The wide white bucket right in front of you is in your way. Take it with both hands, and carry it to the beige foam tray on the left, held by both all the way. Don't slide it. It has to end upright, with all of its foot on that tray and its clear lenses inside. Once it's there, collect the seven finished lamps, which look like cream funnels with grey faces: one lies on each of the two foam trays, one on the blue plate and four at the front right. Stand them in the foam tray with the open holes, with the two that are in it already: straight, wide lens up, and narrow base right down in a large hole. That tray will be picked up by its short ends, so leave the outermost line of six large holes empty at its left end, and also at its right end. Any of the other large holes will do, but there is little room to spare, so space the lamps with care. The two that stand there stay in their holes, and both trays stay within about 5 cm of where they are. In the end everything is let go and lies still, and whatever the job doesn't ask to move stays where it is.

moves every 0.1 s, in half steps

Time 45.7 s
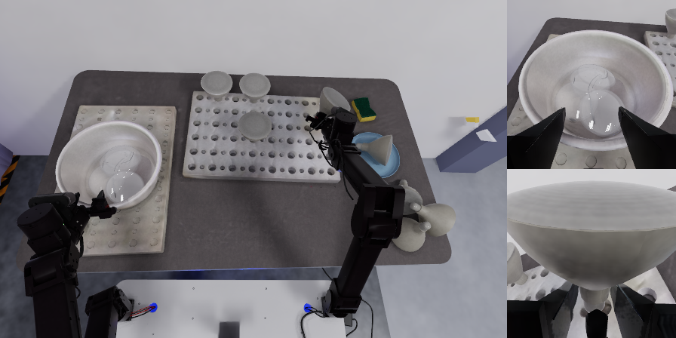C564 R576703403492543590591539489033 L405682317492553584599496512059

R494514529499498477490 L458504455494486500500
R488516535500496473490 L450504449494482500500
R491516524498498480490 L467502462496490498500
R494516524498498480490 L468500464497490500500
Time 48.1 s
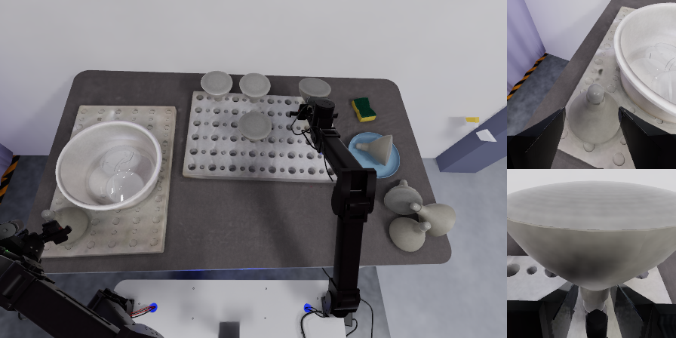C564 R570713423499544590600502500033 L377688298466562570590500543059

R503510500
R501506502
R500504500
hold
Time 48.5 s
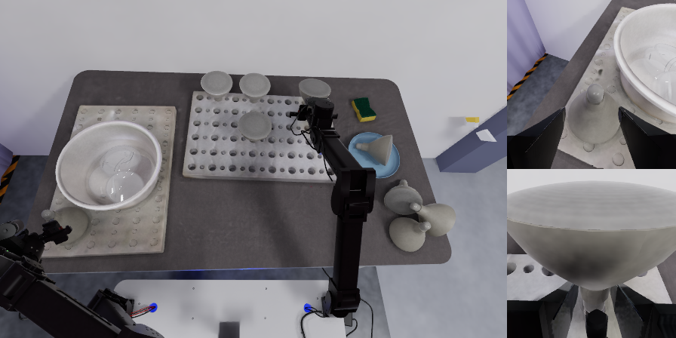C564 R570714423500545589600501499033 L377688298466562571590500543059

hold
hold
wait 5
R503510500500498497490 L500504506499494498500
R506520500 L496510511499490498500
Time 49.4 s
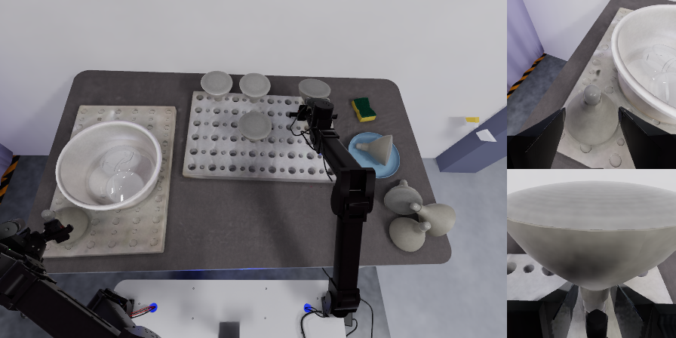C564 R570715423500544590600501499033 L378689299466562571590499544059

R506526500 L489522523497476500490
R506524500 L482530534496466501490
R504518502 L477530534497466500489
R501514504502500499490 L471526528498470501493
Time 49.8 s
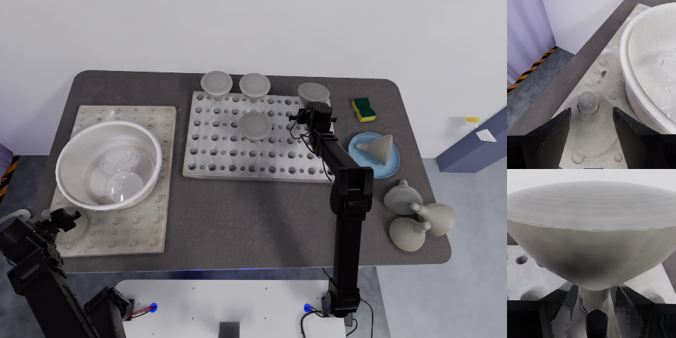C564 R571719423501544590600500499033 L377695306457565563582499557045

R500512503507500499490 L473520521500482503494
R503514500509500498490 L475516517500490503500
R502512496517500498490 L482508510
R502510493526500499490 L490502504
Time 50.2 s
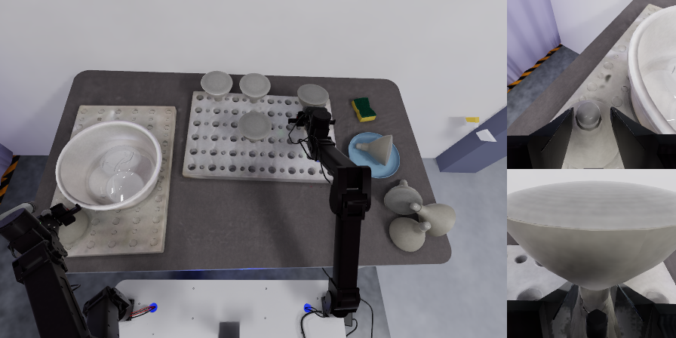C564 R571721423501536593600500499033 L374698309455564562580499560041

R502502496524500500490 L493498498500498503460
R502496499520500498490 L495498497500498503460
R501492502513500499490 L495484497500498503475
R501494502506500500490 L495468497498498501478
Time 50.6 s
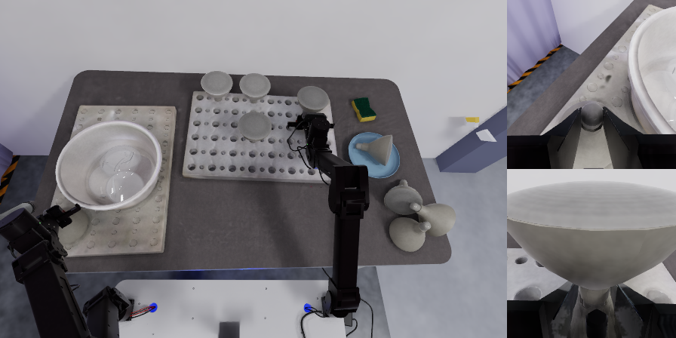C564 R571722422501526596600500499033 L374697309454565561580499560024

L494452500501498502478
L494450500501498502478
L497460497
L499468498
